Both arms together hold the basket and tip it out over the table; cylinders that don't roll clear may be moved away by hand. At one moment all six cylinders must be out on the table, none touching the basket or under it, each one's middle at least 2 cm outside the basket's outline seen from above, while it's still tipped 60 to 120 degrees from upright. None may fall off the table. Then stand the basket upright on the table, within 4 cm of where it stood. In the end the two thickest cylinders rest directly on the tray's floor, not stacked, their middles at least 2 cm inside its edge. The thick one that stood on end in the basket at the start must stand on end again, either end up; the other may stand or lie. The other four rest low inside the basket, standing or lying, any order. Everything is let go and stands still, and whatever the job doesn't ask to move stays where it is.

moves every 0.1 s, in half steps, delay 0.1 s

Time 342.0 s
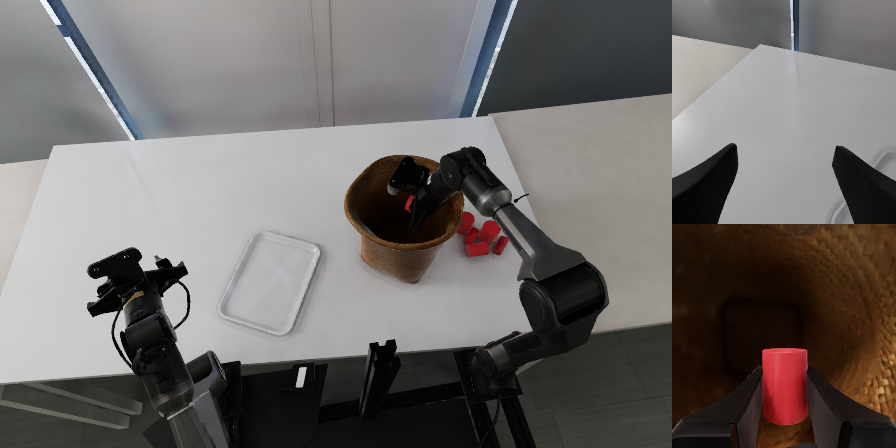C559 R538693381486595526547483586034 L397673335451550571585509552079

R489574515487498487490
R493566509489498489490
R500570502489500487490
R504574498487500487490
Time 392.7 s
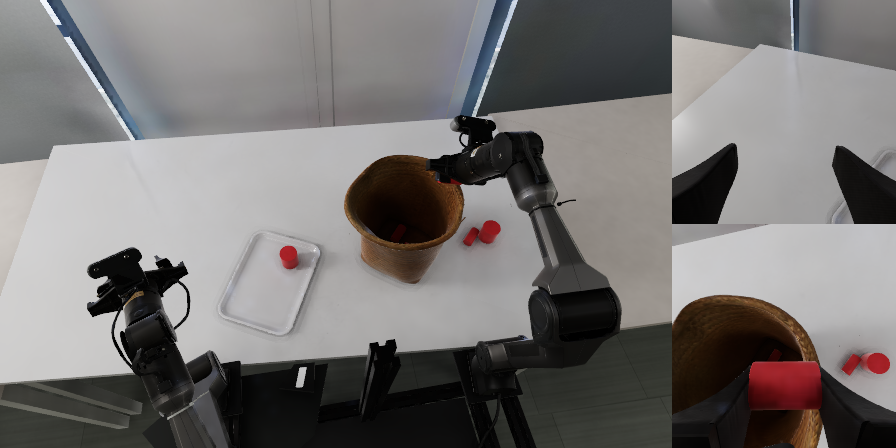C559 R549673389479587545598522503048 L397673335451550571585509552079

R424520491489500505490
R425526489488502505490
R450516495492502503490
R456526496490504501490
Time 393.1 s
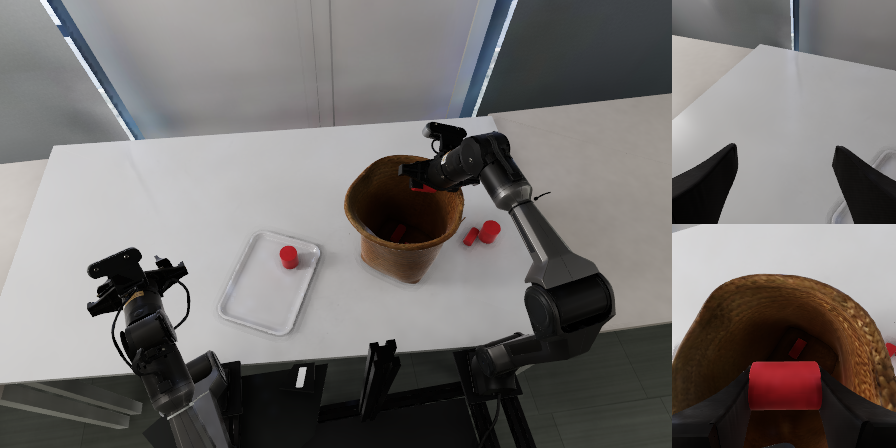C559 R538677386476589538597525502048 L397673335451550571585509552079

R456538498486504501490
R448550495484504503490
R462536499488504501490
R470544499486504503490
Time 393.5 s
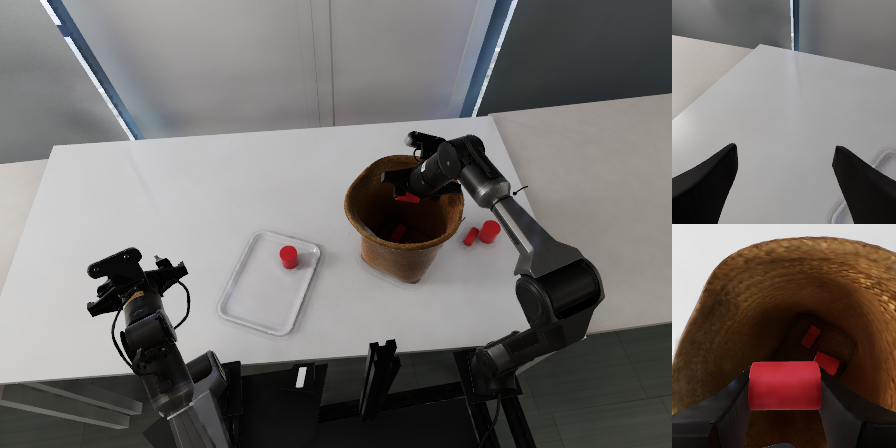C559 R530684385476592531597526498048 L397673335451550571585509552079

R472558497482506502490
R470572495478506504490
R477582492473506506490
R481584488473506506490
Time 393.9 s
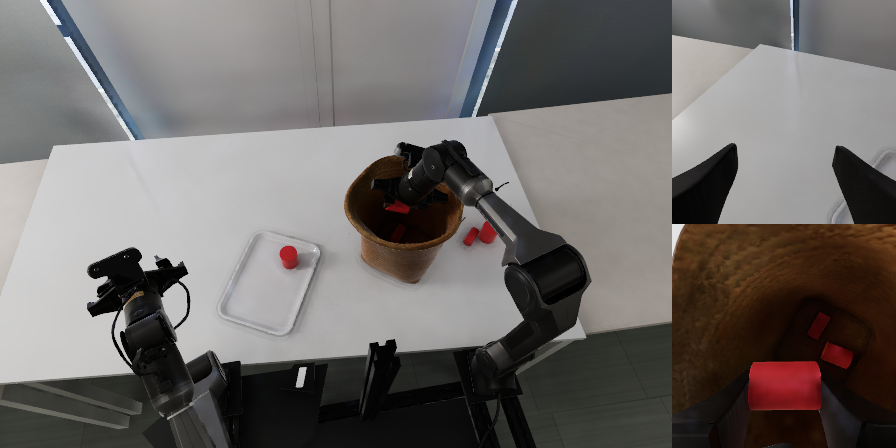C559 R526694383476595521596526492048 L397673335451550571585509552079

R483584488473506508490
R490556495484504505490
R497556494484504505490
R503564492482504504490
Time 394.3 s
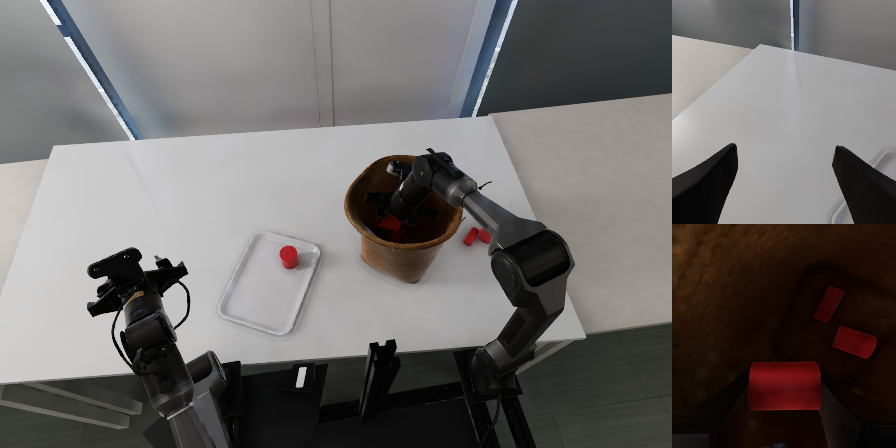C559 R523707380474596508595527486048 L397673335451550571585509552079

R505574488477506506490
R505580484475506506490
R505574486477506506490
R505566488481506506490
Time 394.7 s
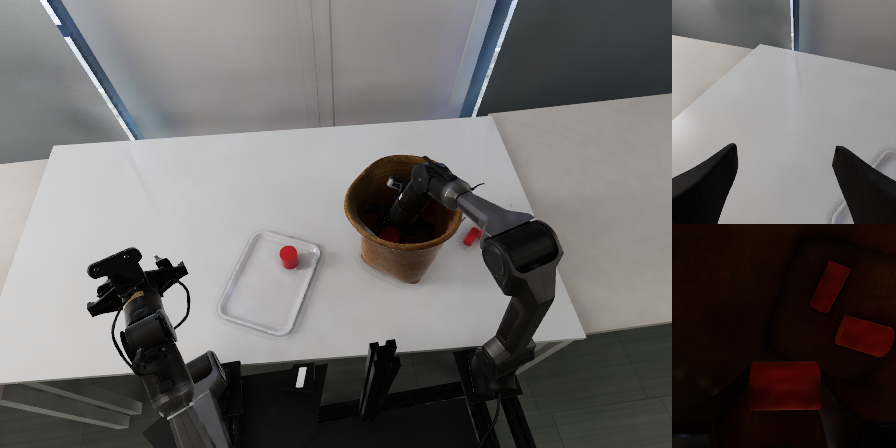C559 R523719377471596496594527479048 L397673335451550571585509552079

R505544492488504505490
R503534494490502503490
R502530496492502503490
R502530496492502503490
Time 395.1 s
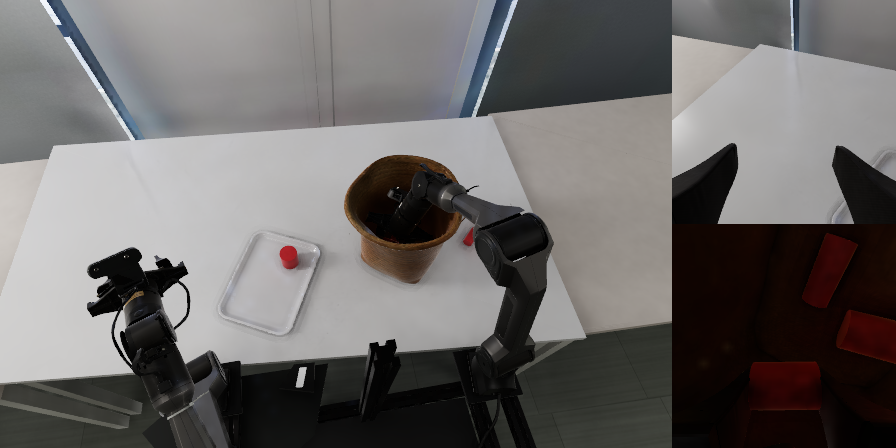C559 R523727375469594488593528475048 L397673335451550571585509552079

R504526496492504501490
R504522498494502501490
R504518498
R504518498496502502490
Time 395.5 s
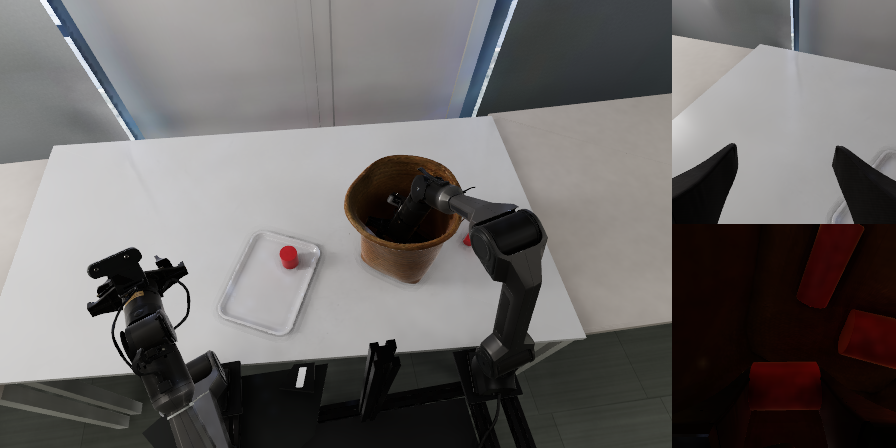C559 R523731374468593485592527472048 L397673335451550571585509552079

R504518498494502501490
R504516498494502501490
R504510500
R506506503
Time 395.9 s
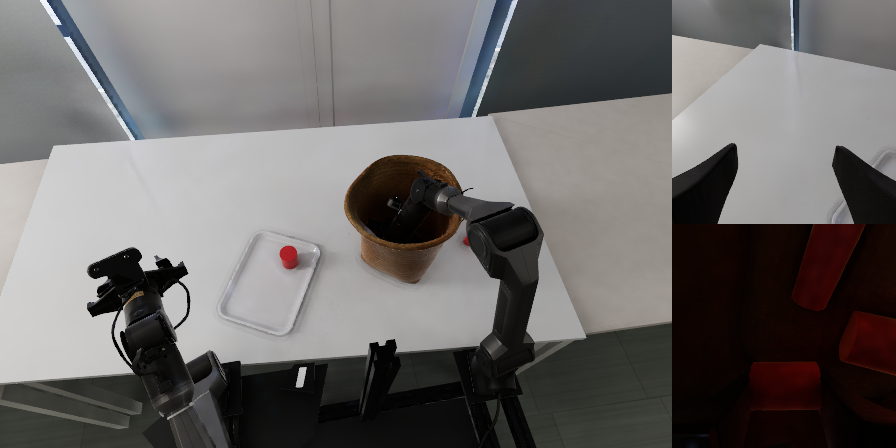C559 R523734373467593483592527471048 L397673335451550571585509552079

R506502505
R506502503
R506500503
R506500503
R504500502
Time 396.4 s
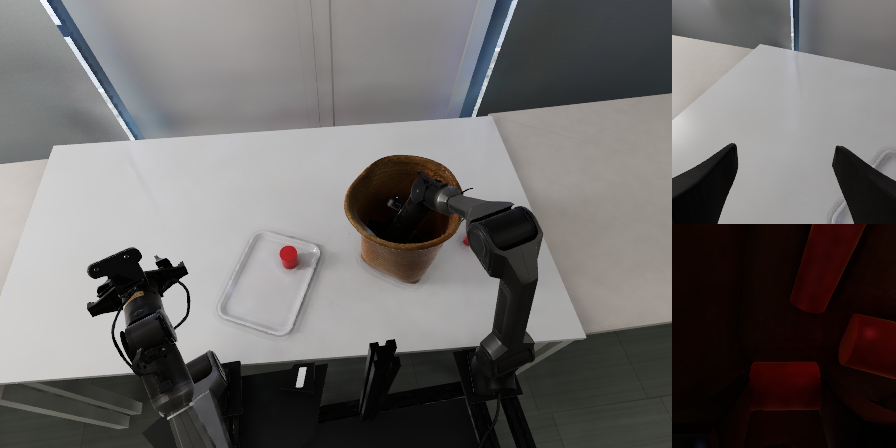C559 R523734373467593483592527470048 L397673335451550571585509552079

hold
hold
hold
hold
R500498500500500500526
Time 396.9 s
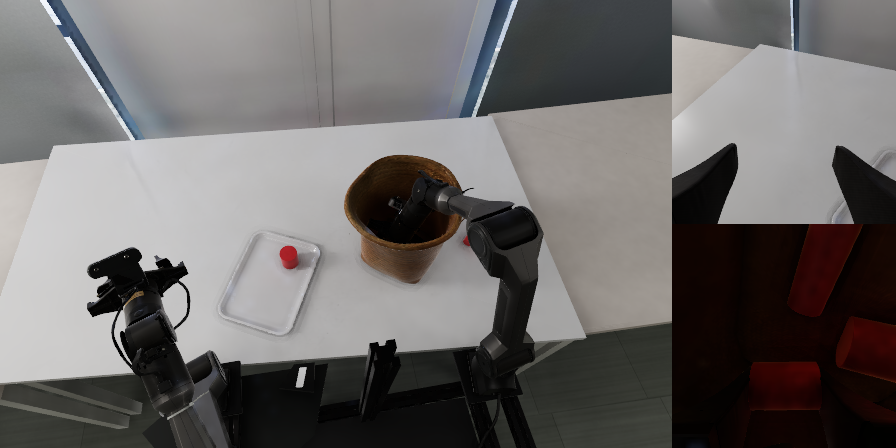C559 R523734373467593483591527470048 L397673335451550571585509552079

R500498500500500500526
R502494500500500500521
R504490502
R506480505506494499500
